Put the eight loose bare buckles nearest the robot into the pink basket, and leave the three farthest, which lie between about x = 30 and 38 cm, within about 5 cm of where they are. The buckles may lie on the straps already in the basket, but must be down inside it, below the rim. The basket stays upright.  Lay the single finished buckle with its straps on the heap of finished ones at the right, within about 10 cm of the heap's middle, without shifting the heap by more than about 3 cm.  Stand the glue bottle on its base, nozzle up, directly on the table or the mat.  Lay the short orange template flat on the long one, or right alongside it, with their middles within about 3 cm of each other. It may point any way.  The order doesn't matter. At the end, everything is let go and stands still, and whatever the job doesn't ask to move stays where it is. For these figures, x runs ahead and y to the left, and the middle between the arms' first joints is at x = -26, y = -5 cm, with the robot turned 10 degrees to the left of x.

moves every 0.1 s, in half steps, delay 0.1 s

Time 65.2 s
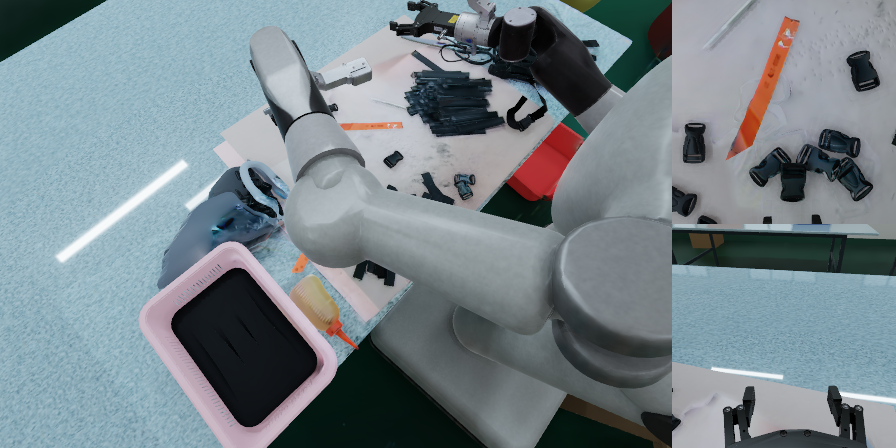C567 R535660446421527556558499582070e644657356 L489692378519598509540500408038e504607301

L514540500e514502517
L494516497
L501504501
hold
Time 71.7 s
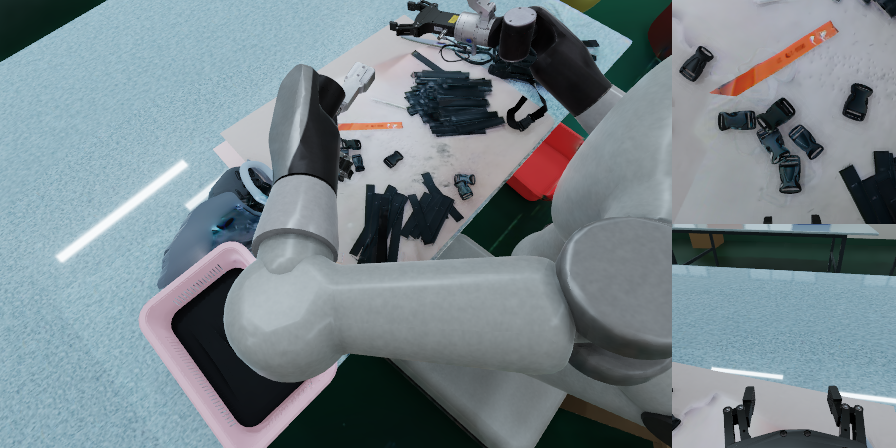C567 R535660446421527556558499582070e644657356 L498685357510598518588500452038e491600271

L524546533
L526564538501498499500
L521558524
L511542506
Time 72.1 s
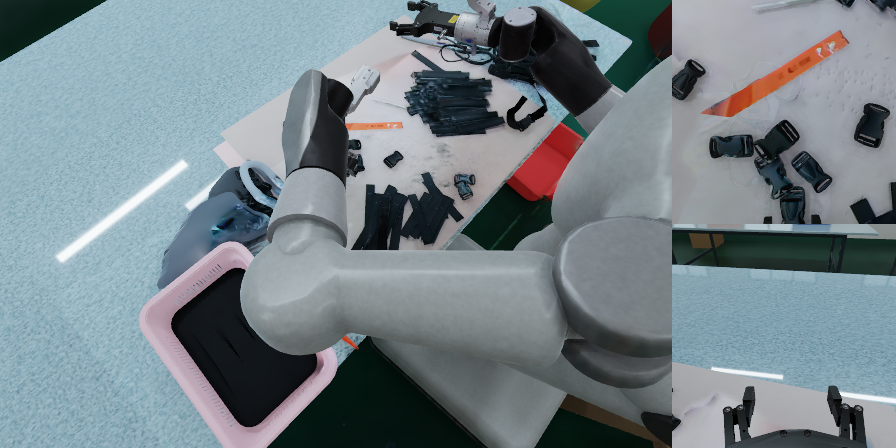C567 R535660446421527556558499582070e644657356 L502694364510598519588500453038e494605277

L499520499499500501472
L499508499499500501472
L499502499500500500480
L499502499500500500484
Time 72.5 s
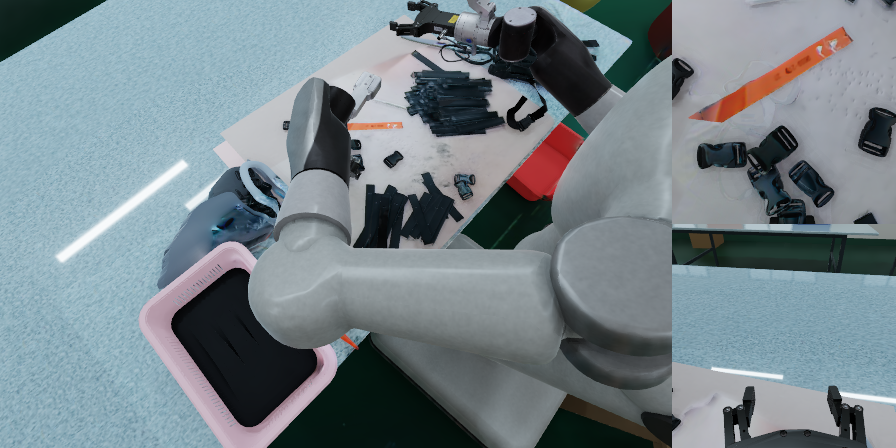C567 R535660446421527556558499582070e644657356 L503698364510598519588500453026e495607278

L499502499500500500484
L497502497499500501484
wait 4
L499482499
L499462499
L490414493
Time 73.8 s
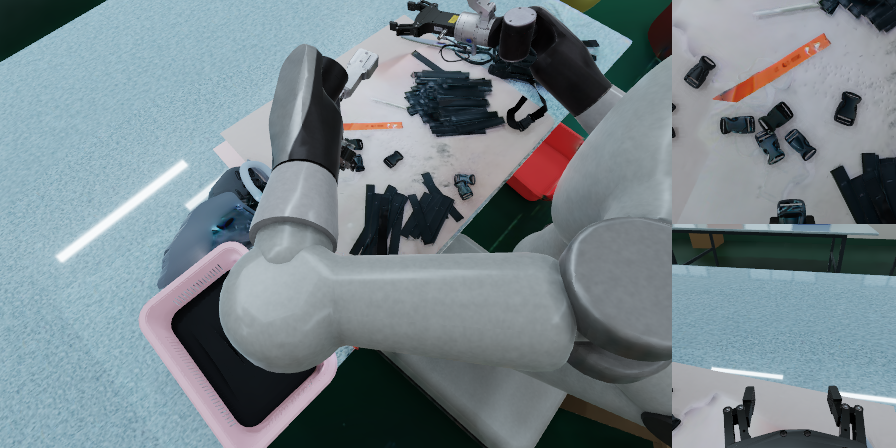C567 R535660446421527556558499582070e644657356 L498677355510598515588498453026e490595270

L415460390493496504490
L414476383490496504490
L416476383491498503490
L416476383491498503490
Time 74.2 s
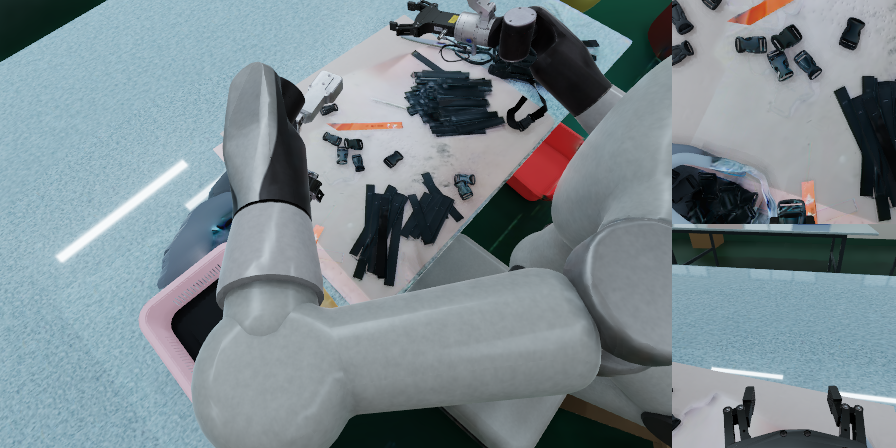C567 R535660446421527556558499582070e644657356 L482670332508599508589497455026e490585253

L416476383491496503490
L415476384493496504490
L415478384493496504490
L416486383491496503490e517480455
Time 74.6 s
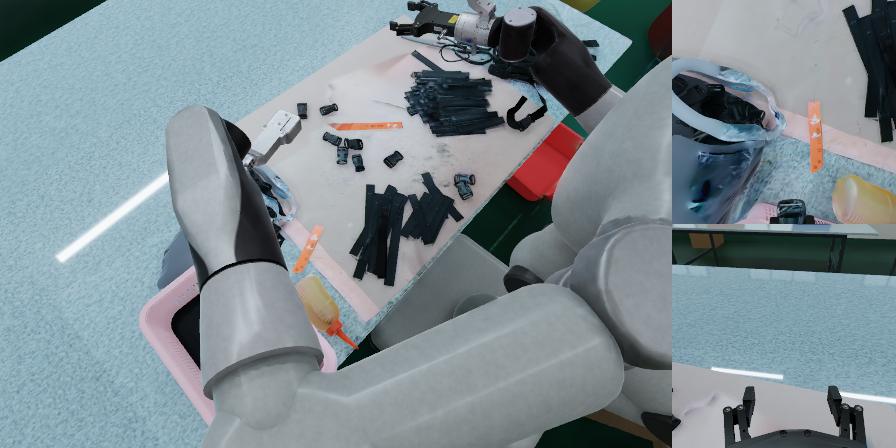C567 R535660446421527556558499582070e644657356 L463666305505600500590495456026e493580238

L418494385491496503490e515482466
L435536410491496503490
L451576436494496503490
L483578466
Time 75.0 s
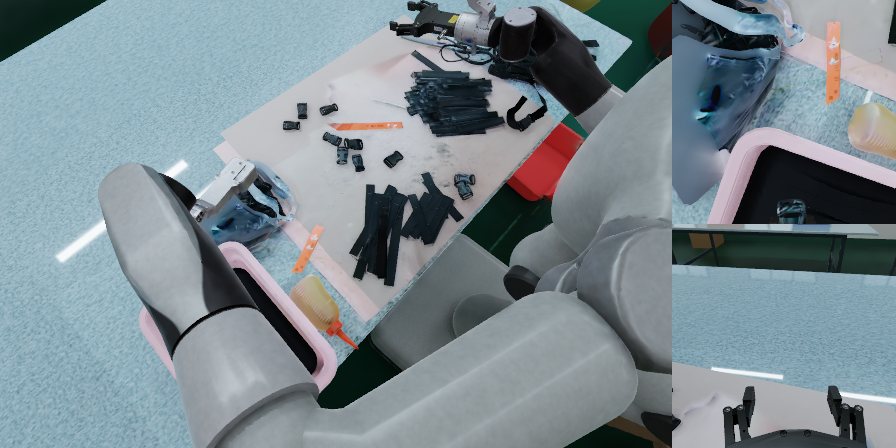C567 R535660446421527556558499582070e644657356 L449670287503600495591495459026e495579233

L499558487
L503528503500502497514
L503510503499502499514
L501500507500500500511
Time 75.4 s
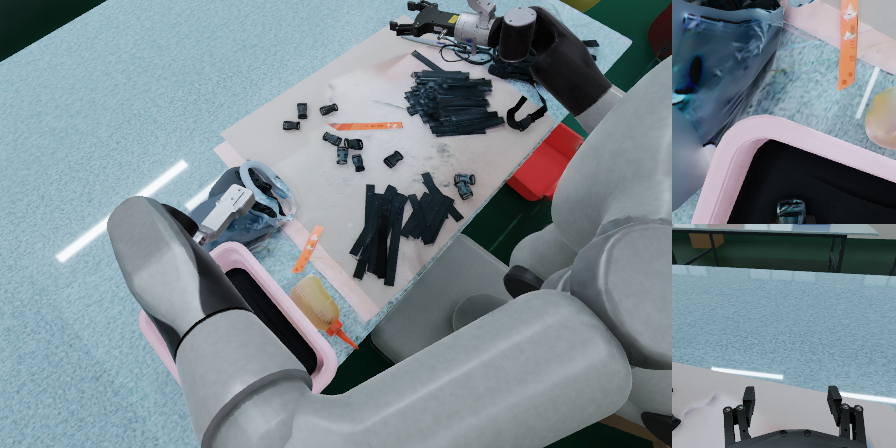C567 R535660446421527556558499582070e644657356 L448680283504600493591494459032e494581235

L503500506
L503500506
L503500506
L503498506
L503498506
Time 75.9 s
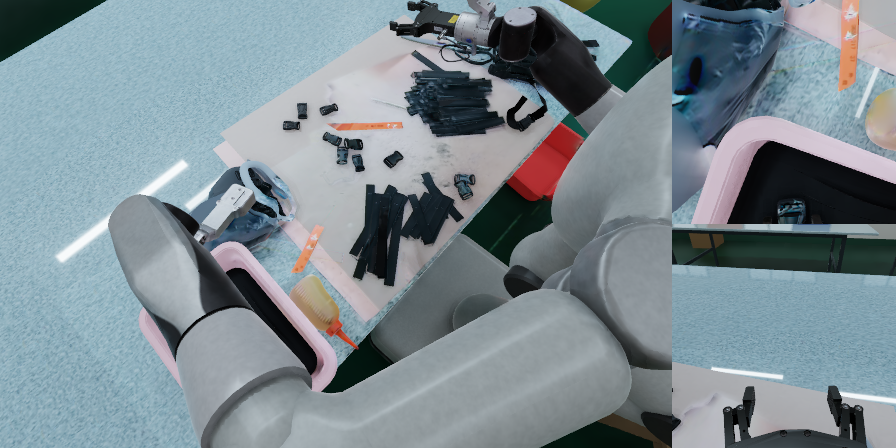C567 R535660446421527556558499582070e644657356 L448680283503600493591494459038e494581235

L500498503
hold
hold
R514502492501496496465 L500480503
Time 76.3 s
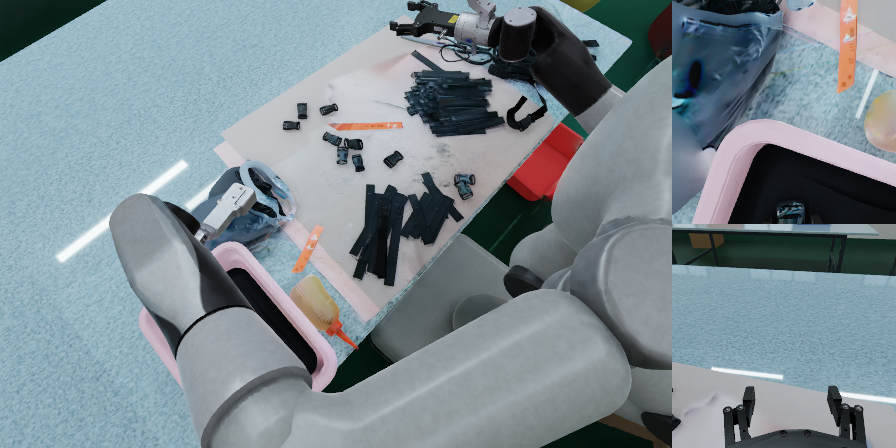C567 R535660446421527556558499582070e645656356 L448680284504600493591494459038e494581235

R530504485504490493465 L500462503501502499500
R568510470509478486476 L512432524503516500500
R597516456513470479493 L529410544501530501500
R621522449516464470500 L550438580504550501500
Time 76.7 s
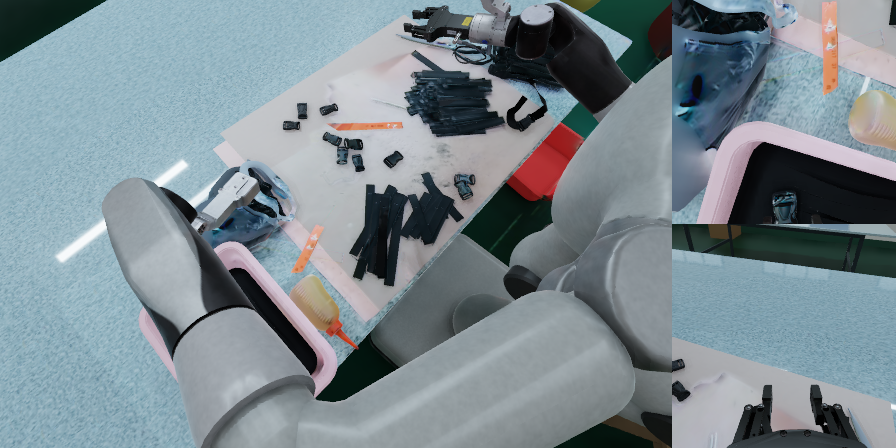C567 R543660440417530547547492588036e656654357 L451671286504600493588493453038e495579235

R627524441516458468500 L561478597506566500500
R632524441519458468500 L568504598501572499500e482472556
R634526439519458468500 L564510594501572499500e482470568
R634528436517456466500 L563512587500572500500
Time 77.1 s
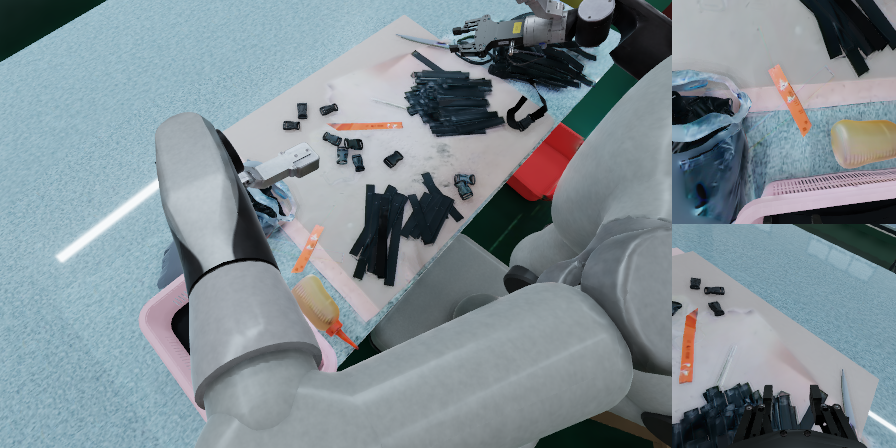C567 R567663428413542526516474595036e683641358 L463666305502600495557495418038e493575241

R634528439516456465500 L560514584500572500500
R634528439515458466500 L563516581500572497500
R634526439516458468500 L560516581500572497500
R631530436517458466500 L560516581501570499500e498482583
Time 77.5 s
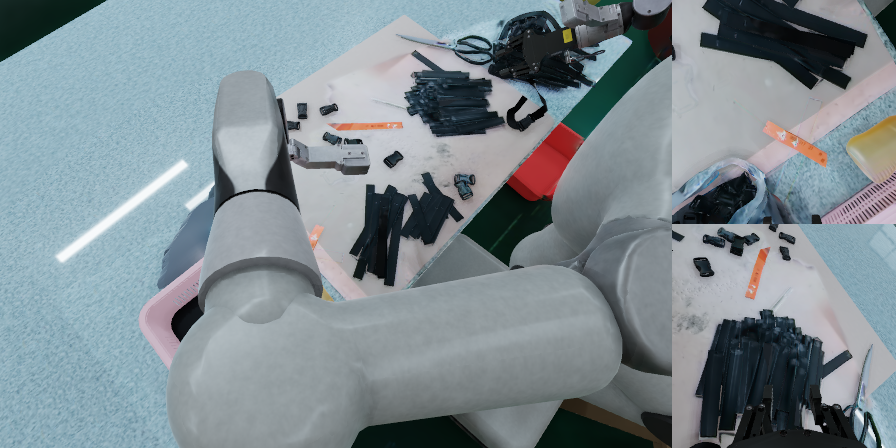C567 R594668415419559505478463590036e700623354 L475669323501600495509495400038e490572255

R629532435517458466500 L560516581501570499500e502482588
R614536436514458469500 L556514580500572500500
R601540440513460470500e526432480 L557514584500572500500
R567532457510472479500e520442492 L563516587501570499500
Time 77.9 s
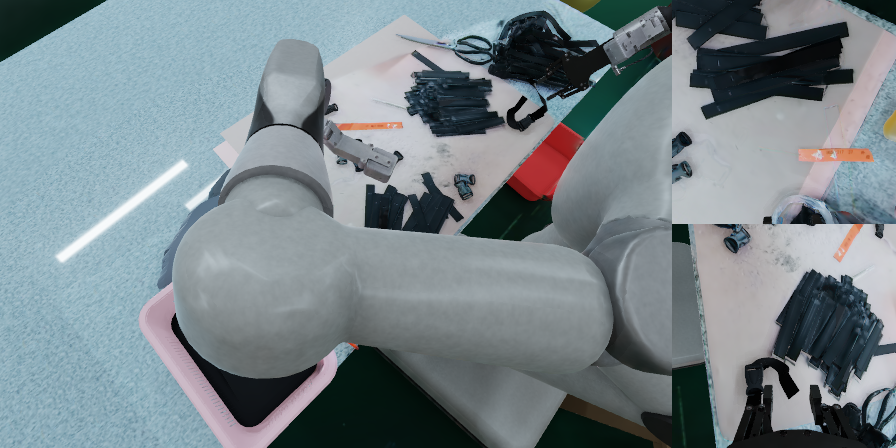C567 R617674403435576490443461573036e707611347 L487672340500600497458497409038e491570272

R543524469506482486500 L565518590501570499500
R519510485503490494500 L568524593501570499500
R504502496 L571526596501570499500
L567536588501566499500
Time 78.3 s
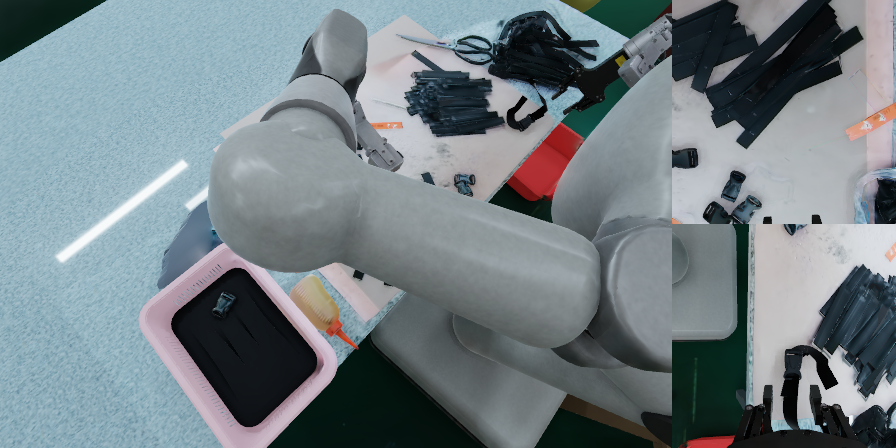C567 R625678398443581486432463564036e709605346 L500675358500600499419499442038e495574290

L561546580501562499500
L545544551500542497500
L528534529499526499500
L508518511500512500500
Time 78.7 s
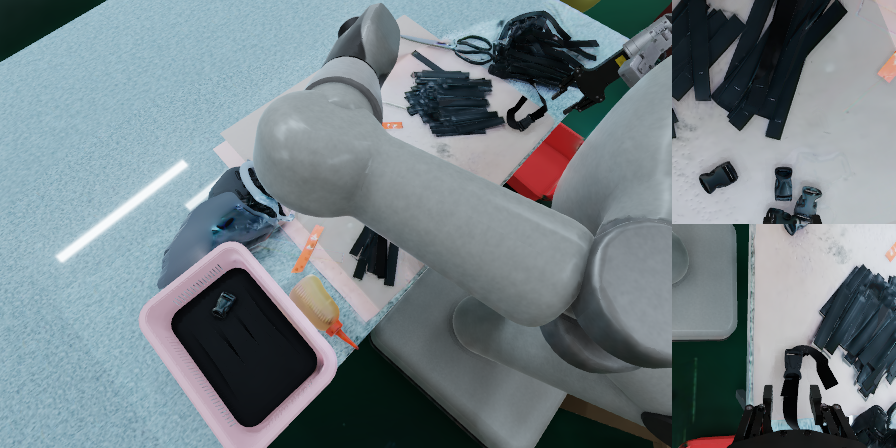C567 R625678398443581486432463564036e709605346 L510683373500600500403500478038e501582303

L506506503
hold
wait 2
R492512500 L500516492
R484522498 L503530483
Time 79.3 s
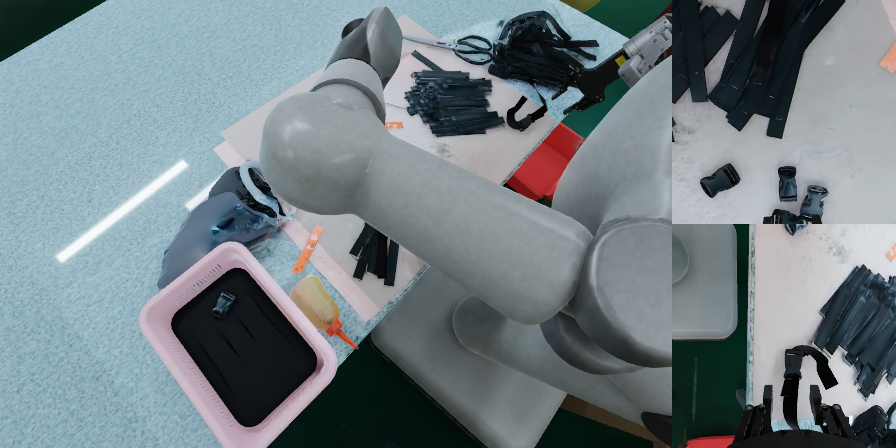C567 R625678398443581486432463564036e709605347 L511684373500600500402500479038e502584304

R463546497 L507556470
R449566497 L507574465499498501500
R456562498 L507564473e503524503
R469550505499500499500 L503544486e507514510
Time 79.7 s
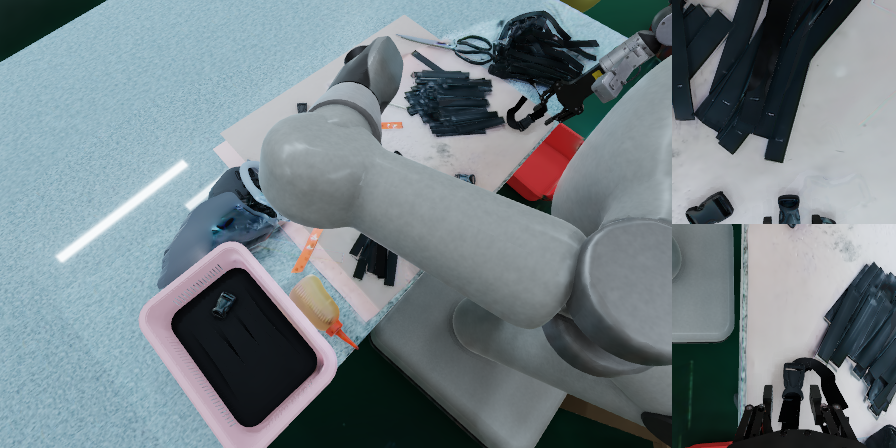C567 R618688397444582487432464564036e707609352 L513695369500600500402500478038e501589303

R483538508 L497520497499502501471
R489526508 L499510499499500501471
R494514506500500500474 L500504500499500501480
R497504503501498501474 L500502497500500500488
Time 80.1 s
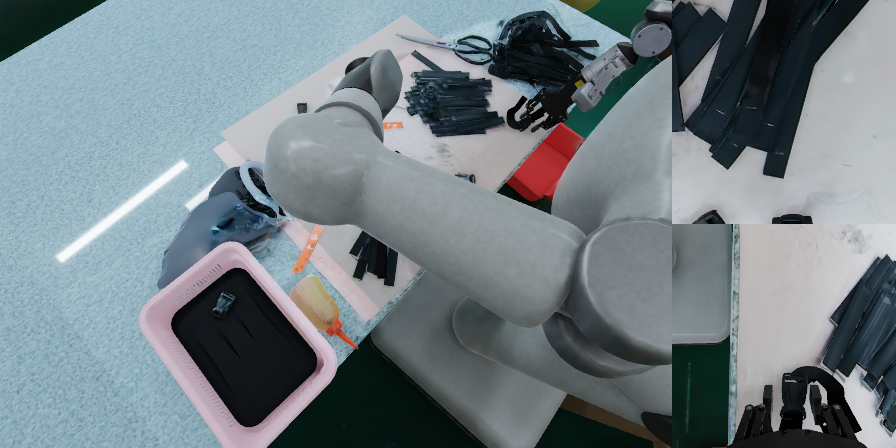C567 R614696398445582486432465564027e705612357 L513699368500600500402500478022e502590304

R500500500501500501483 L500502497500500500488
R501500501499500501486 L500502497500500500488
R500500500499500501486
R501500501500500500486
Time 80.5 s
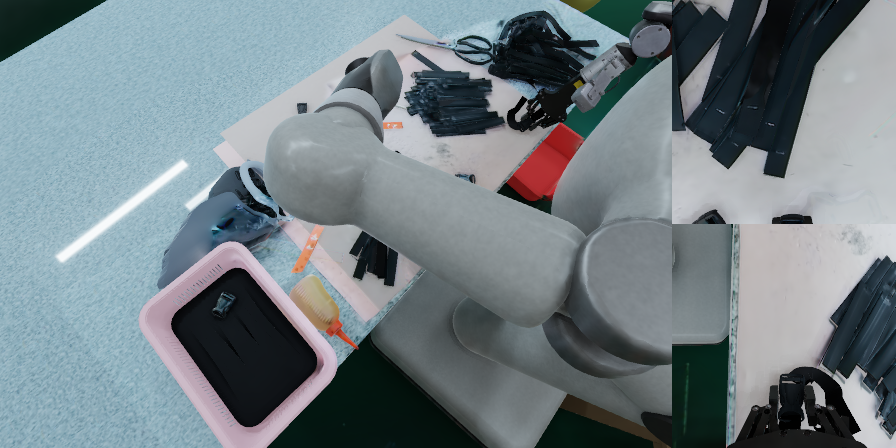C567 R614696398444582486432464564025e705613357 L513699368500600500402500478022e502590304

hold
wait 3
R500480500 L499484499
R500458500 L499466499
R503416511500504500490 L490420496500498500490
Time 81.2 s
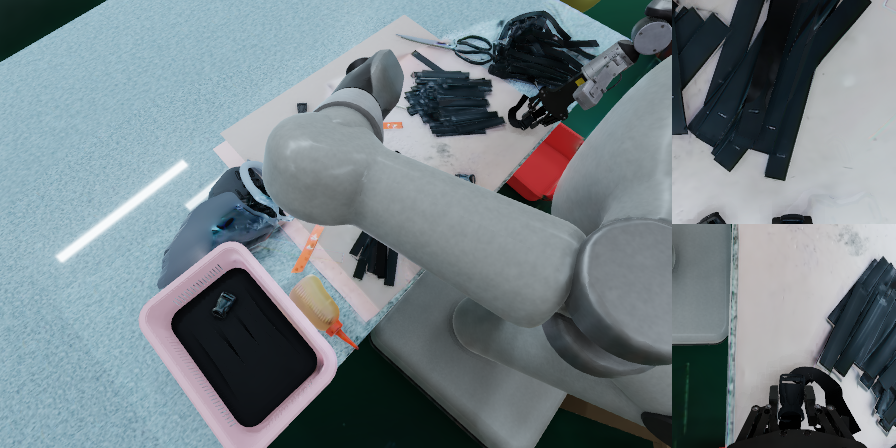C567 R614693399444582486432464564025e706612357 L513697367500600499402500479022e501588303

R508384523 L485386493500494500490
R523400570503514500490 L456382470503484503490
R537430612503526500490 L437396444503476503490
R547466636501530499490e499474548 L416430417501468501490
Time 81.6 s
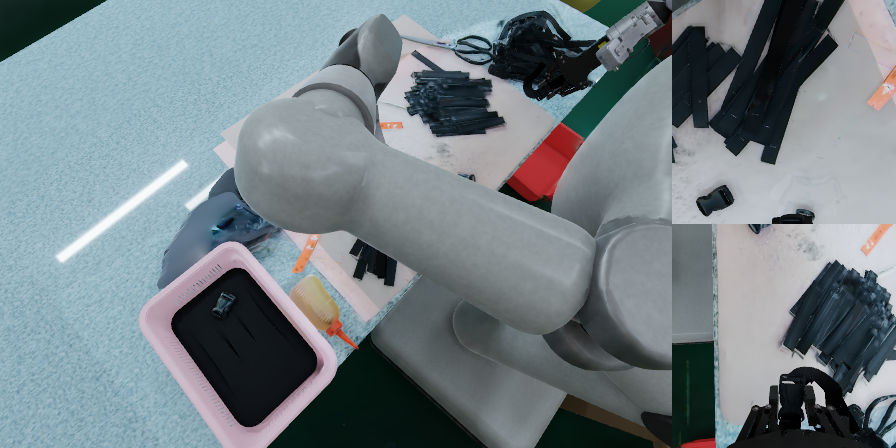C567 R619673411443581492439465571025e707607358 L507676359500600498405499469022e496575292

R546486645501530499490e495470564 L411456408501464501490
R548516635500528497490 L408474397499460501490
R541532625501526499490 L409478399499460501490
R527536585500516500490 L408480397500458500490
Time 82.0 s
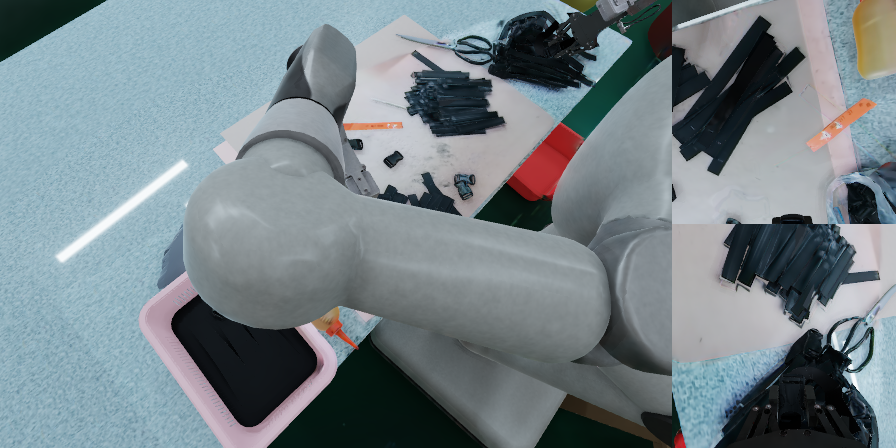C567 R627673436442582503453464581025e706605366 L491671341500600496415498448022e492568275

R515532552500506500490 L408482397500458500490
R505518523 L408482397500458500490
R499504507 L409480399499458501490e505522405
R497500500 L406480399499458501490e508528411
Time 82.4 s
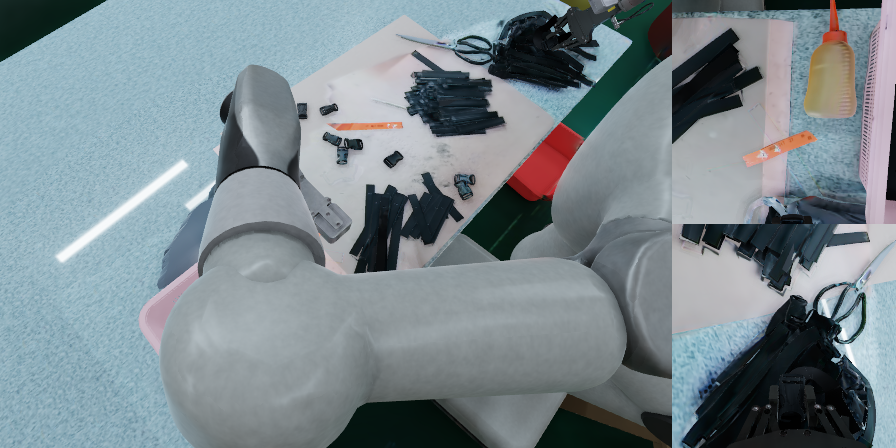C567 R630678445443582506458464583025e703604373 L473668319501600495433497426022e491568256

R497500500 L412484401501460499490
L409484399501460501490
L408482397500458503490
L412498399499460501490
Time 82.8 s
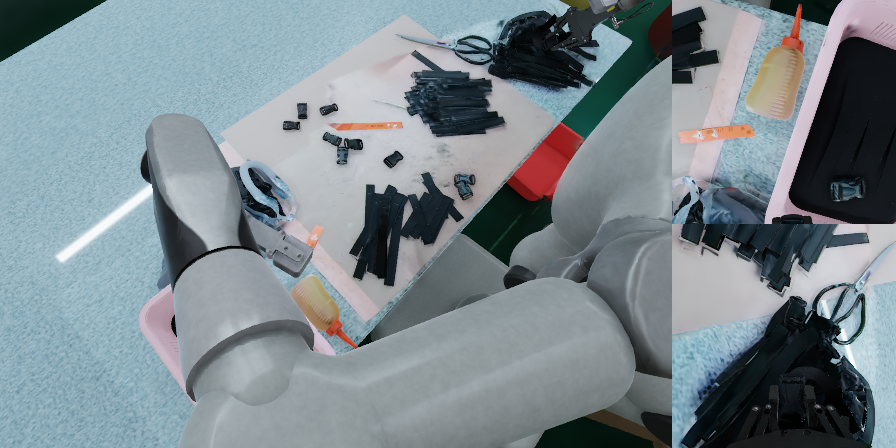C567 R630678445443582506457464583025e703604373 L453665295503600494460495408022e493572241

L412514401499460501490
L437556427500470500490
L461588451500478500490
L485578479497488500490e491542517
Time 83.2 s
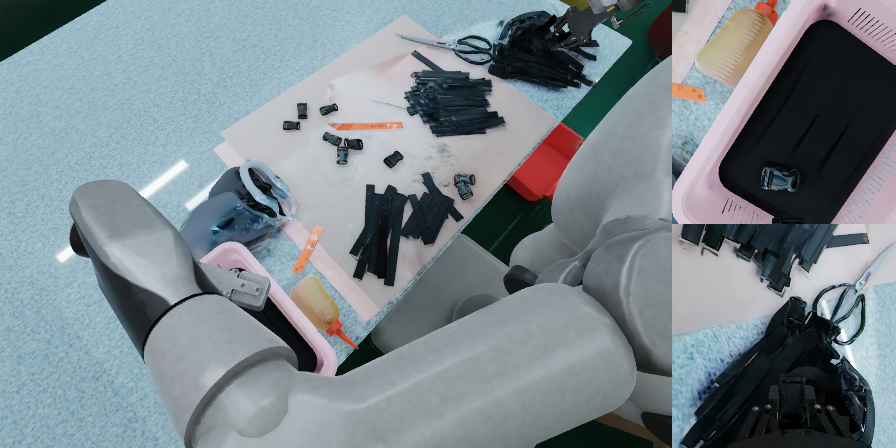C567 R630678445443582506457464583025e703604373 L441672281504600495479495402022e493575239

L494554494e494534514
L499526507501498499517
L497506503500498500517
L496496507501500501514
